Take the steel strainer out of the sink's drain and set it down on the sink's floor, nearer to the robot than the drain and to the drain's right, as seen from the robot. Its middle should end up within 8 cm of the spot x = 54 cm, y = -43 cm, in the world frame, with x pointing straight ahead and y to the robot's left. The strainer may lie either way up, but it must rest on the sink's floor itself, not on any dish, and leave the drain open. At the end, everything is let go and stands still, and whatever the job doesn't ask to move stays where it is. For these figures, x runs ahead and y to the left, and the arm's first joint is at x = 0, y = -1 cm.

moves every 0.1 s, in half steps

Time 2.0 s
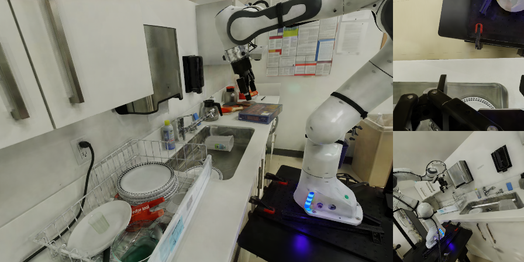C522 R559549464536593504456521413088e631484392

R490520521500500502500
R483540542501500504500
R469574574501500508500
R462598601501500508500
R460614617501500508500
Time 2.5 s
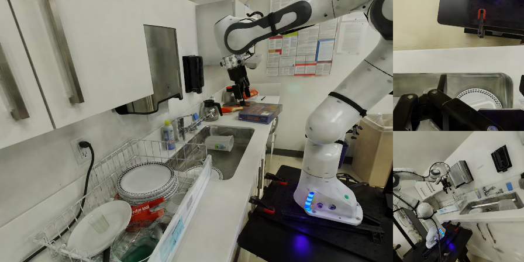C522 R555556471531595505455519413088e628482395

R456620624501500508500
R454618624501500508500
R454616624501498508500
R454614626503498509500
R452612628503498509500
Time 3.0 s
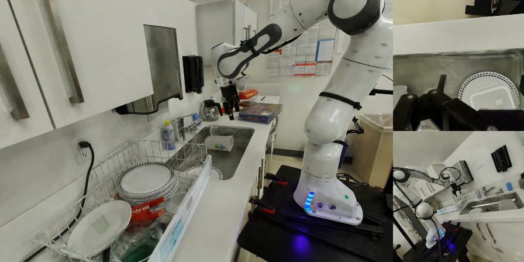C522 R545582494523597505452516414088e611479411

R449610631503498509500
R447608633503496509500
R447610635501496508500
R445612635501498508500
R443614634500498510500
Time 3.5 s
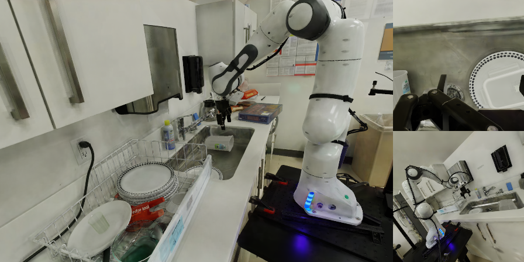C522 R537603516516598508452515414088e594482429

R441616634500498510500
R441622632500498512500
R441626630500500512500
R442632624500500512500
R443638620500498512500
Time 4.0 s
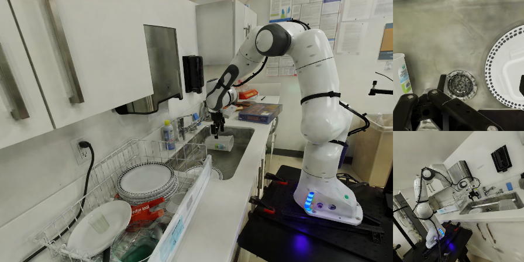C522 R529623534510599509450512414088e579493447

R442644612500498512500
R443648606500498512500
R450636591500498512500
R454622577500498512500
R463590561500498510500
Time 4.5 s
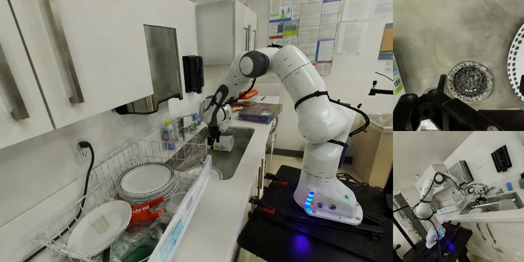C522 R522649550504600509450510414088e570513465

R469564550501498508500
R476534536501498506500
R480514525501498506500
R483502517
R488498512
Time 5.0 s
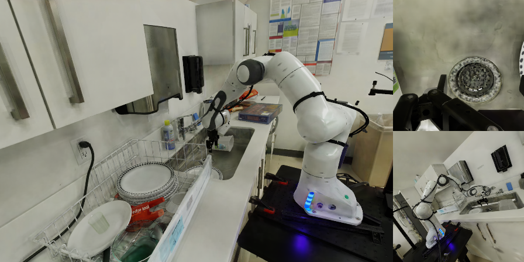C522 R520657554502600510450509414088e568521469

R490498510
R492500509
R494502509
R497502506
R497504504
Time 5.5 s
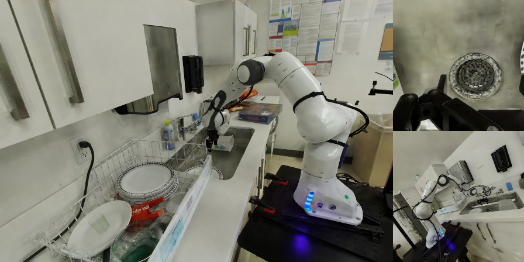C522 R519657556500600509450508414088e568521470

hold
hold
hold
hold
hold
R486522508500500500460
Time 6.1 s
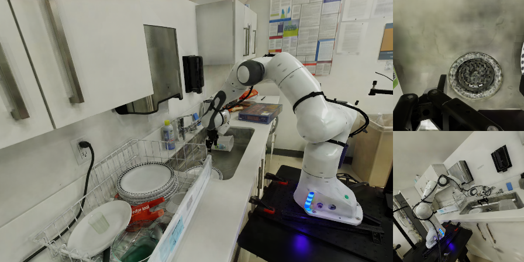C522 R518657556500600509450508414087e568523470

R471546517500500500460
R464558520500500500460
R457572525500502498460
R453580528500502498462
R455572529500502498471
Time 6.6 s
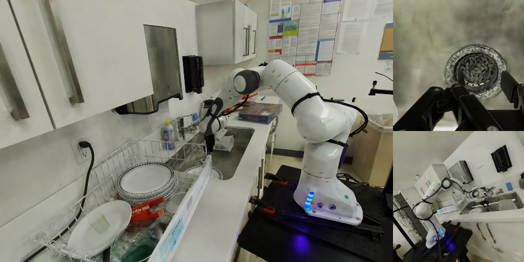C522 R512667559499600510451508413045e565533474

R459576525500504498480
R466574523498504498489
R473570518499504496500
R479552515499504496500
R484544509499506496500
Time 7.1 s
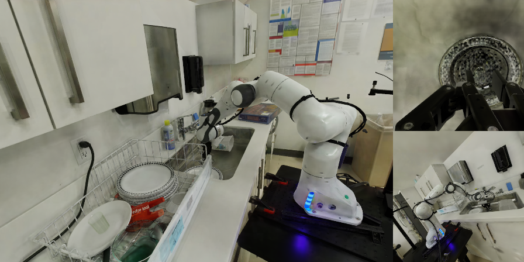C522 R508679562498599510452508413029e562546476

R489536506499506496500
R491532503497506495500
R494528499497504495500
R496524497497504495500
R498520498499504496500
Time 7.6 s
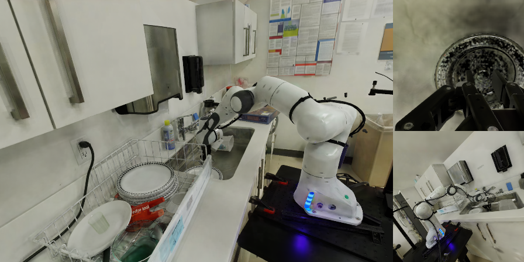C522 R506686563498599510452508413029e561553477

R498518498499504496500
R498516498499504496500
R498514498499504496500
R498512498499504496500
R500508498499504496500
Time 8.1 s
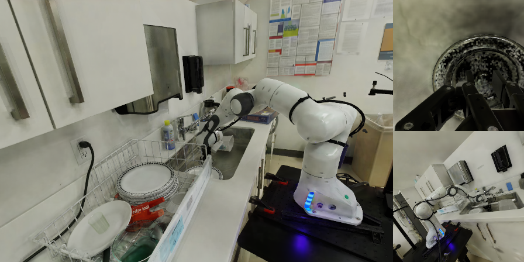C522 R506688563498599510452508413029e561556477

R501506496497504495500
R503506494497504495500
R503506494497504495500
R503506492497504495500
R503506492497504495500
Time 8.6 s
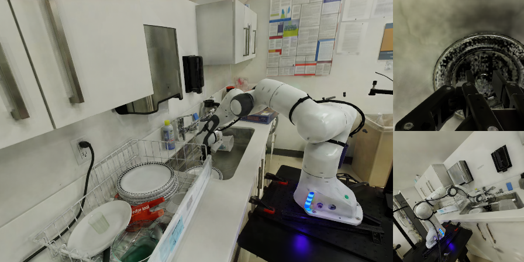C522 R506688564498600510451508413029e561557477

R503506492
R503506494
R503506496
R503506496
R503506496
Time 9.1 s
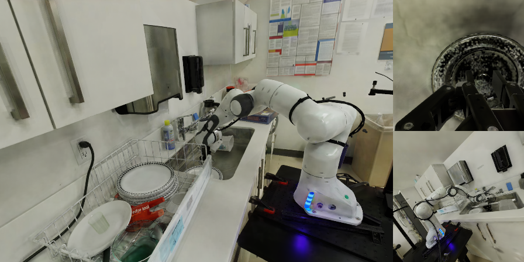C522 R506688563499600509450507414029e561557477

R502506498
R502506498
R502506498
R502506498
R502506498
R502506498
R502504498500500498471
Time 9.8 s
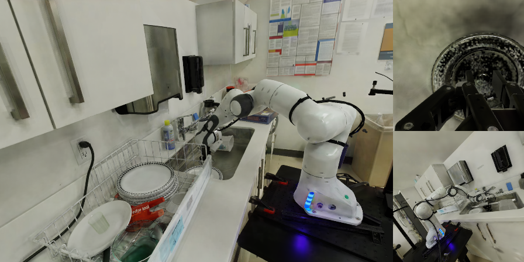C522 R506689563500600509450508414028e561557477

R503504496500500498471
R504504499502500498473
R506504499502500500482
R504504499500500500484
R504504499500500500484
R504494499500498500484
R504482499
R504458499
R505432497498496500490
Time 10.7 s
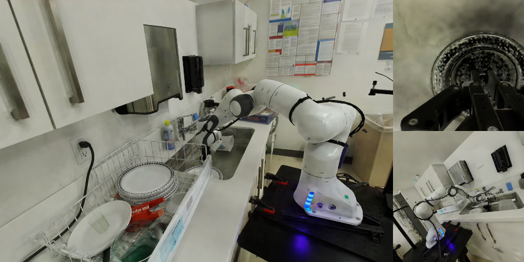C522 R506688563500600509450508414016e561557476

R509392497
R513354498494494501490
R547350498492492501490
R582360496492492501490
R619402492491490503490
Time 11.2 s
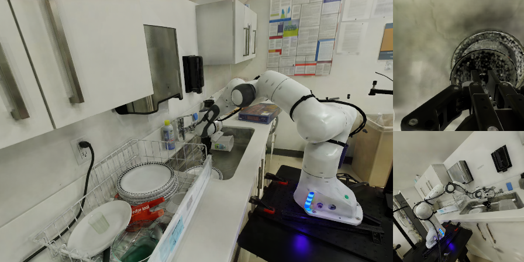C522 R511673566502600508451508413016e564545477

R638438487489490502490
R642464486491490505490
R636472487493488505490
R629474492495488507490
R623470493497488508490
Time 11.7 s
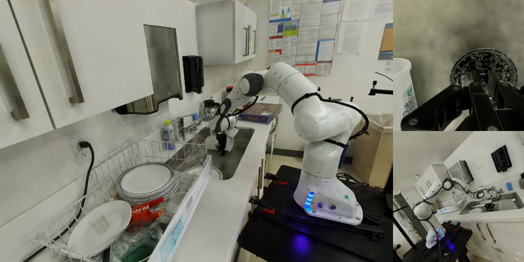C522 R539673567504600501453502412016e575536481

R608466496499488508490
R594464498501490508490
R567462497501490508490
R545460496503490509490
R519458495503492507490
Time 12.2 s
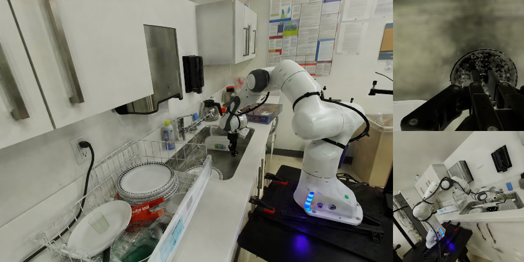C522 R556674567503600498455499411016e584533483

R503458494505492507490
R493458495505492507490
R492458497505492507490
R496458499505494507490
R498458500505494507490
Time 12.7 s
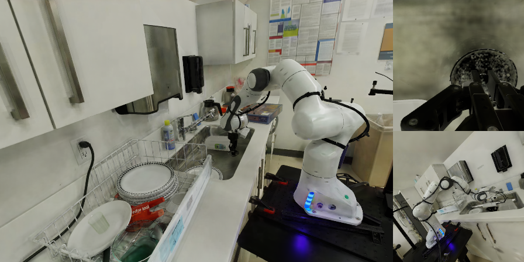C522 R556673567502600498456499410016e585532483

R500462498505496505490
R501472494
R501486492
R501496492
R501504496
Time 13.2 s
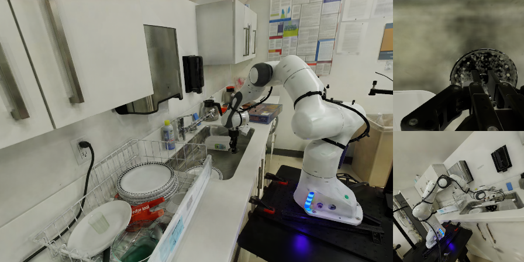C522 R556668566500600500458500409016e586527482

R500508502
R499506504
R499504506
R499504508
R499504506
R499504506
R499504506
R499504506
R499518506
R499530506
R499538506
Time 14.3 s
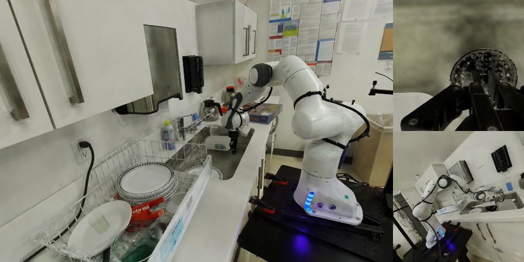C522 R556669566500600500458500409016e586528482

R499540506
R499534508
R498528510
R498524510
R498518510
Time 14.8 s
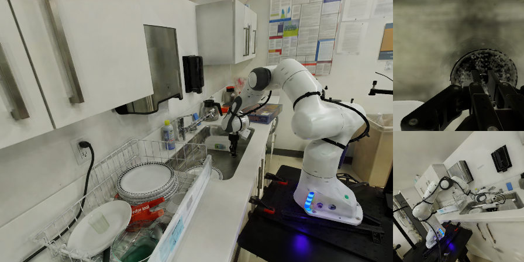C522 R556676566500600500458500409016e585532483

R499518508
R501518508
R501514506
R501510506
R499506506
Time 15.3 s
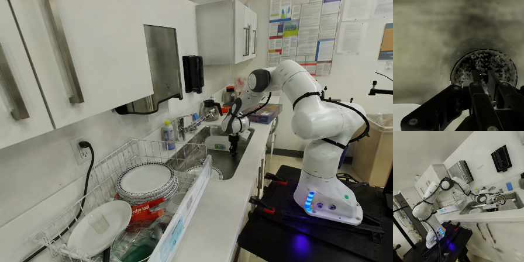C522 R556678566500600500458500409016e585534484

R499504506
R499504506
R501504504
R502504502
R502504500
R502504498
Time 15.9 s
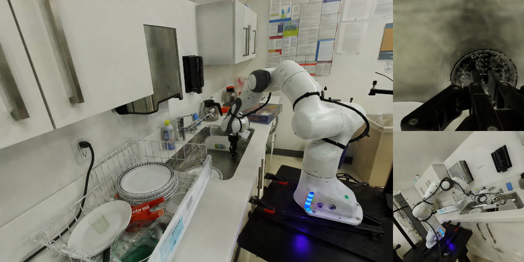C522 R556678567500600500458500409016e585534484

R502504498
R503504496
R503504496
R503504496
R503504496498500500524
R503504496498500500524
R503504496498500500524
R501502496498500500516
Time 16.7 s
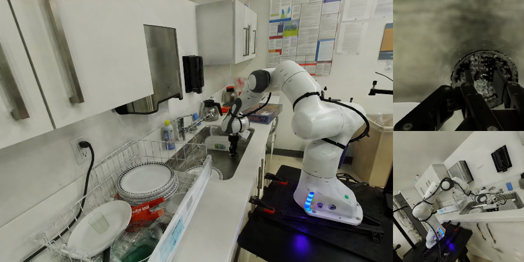C522 R556678567500600500458500409031e585534484

R501488496498500500508
R501472496
R501436496
R499402496
R499362496
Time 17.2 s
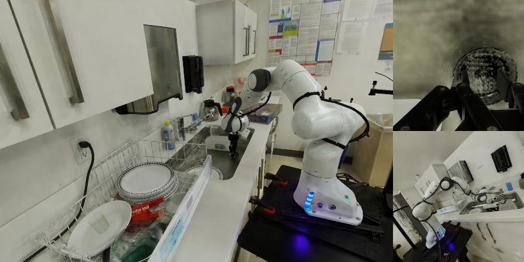C522 R556676567500600500458500409039e585533484

R501334492
R503320482
R502360474
R503364468
R502382466
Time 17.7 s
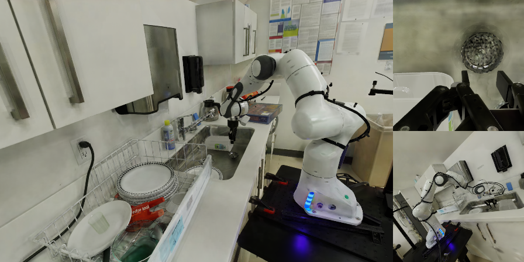C522 R556651571501600501458501409039e587519478

R501386468
R499412467
R499438469
R499460469
R499472471
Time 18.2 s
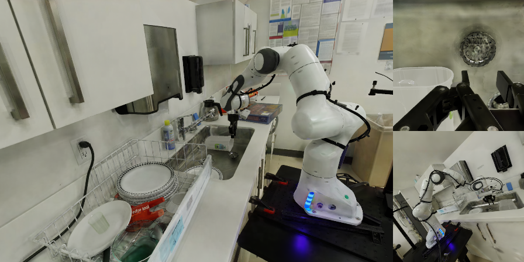C522 R556641570501600500458501409039e589513474

R498474473
R496472477
R497472481
R498476486
R502486490
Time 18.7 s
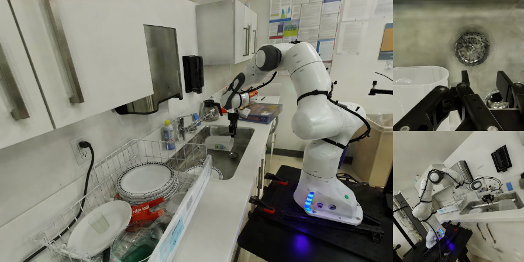C522 R556638567500600500458500409039e589510472

R501496494
hold
R498506502
R497506506
R495504505
R497504508
R497504508
R497504508
R497504508
R497504508
R497504508
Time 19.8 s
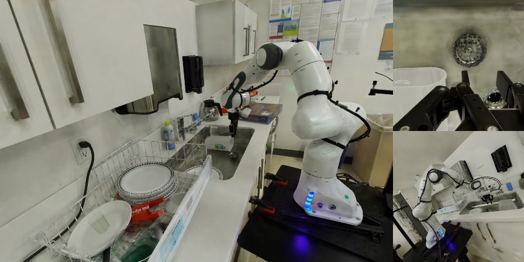C522 R556638566500600499457499409039e590509471

R497504508
R497504506
R499502504
hold
hold
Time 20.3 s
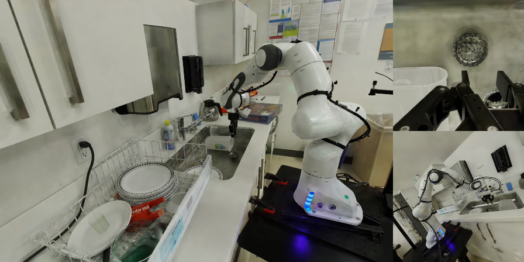C522 R556638567500600499457499410039e590509472

hold
hold
hold
hold
hold
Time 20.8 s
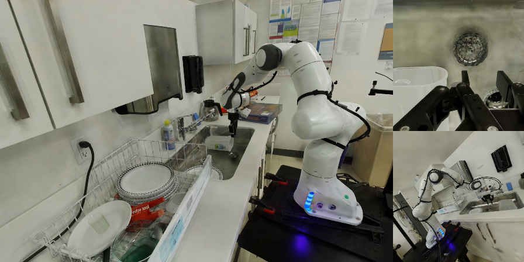C522 R556638567500600499457500410039e590509472

done
